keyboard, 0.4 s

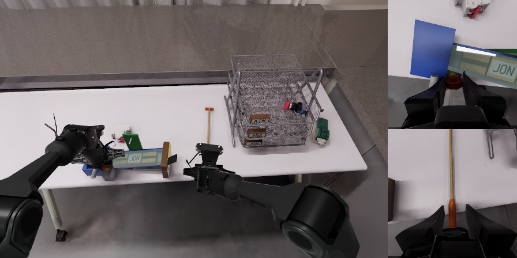R 61 728 336, 6 85 52, 100 -2 -8, 38. L -291 698 344, -3 99 13, 98 1 18, 29. Camera 773, 1 82 58, 100 -1 0

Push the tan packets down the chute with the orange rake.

R> a3 f18 w1 i1 x1 L> a2 r1 w1 q28 x29
